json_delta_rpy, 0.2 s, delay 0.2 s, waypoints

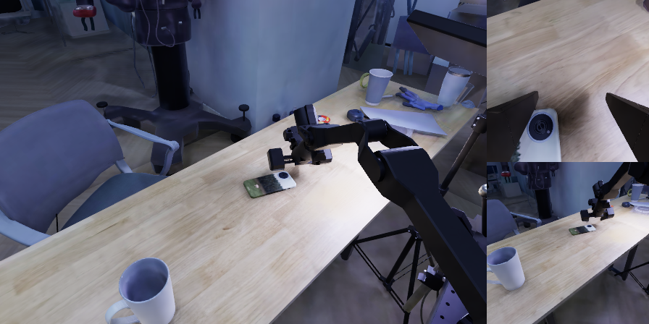R 544 -368 32, 51 -34 -79, -56 -83 0, 86. Camera 165 248 595, 54 -56 -62, -72 -70 0

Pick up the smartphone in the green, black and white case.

{"arm": {"position": {"x": 1.2, "y": 0.1, "z": -4.1}, "rotation": {"roll": -0.3, "pitch": 0.1, "yaw": 0.7}}}
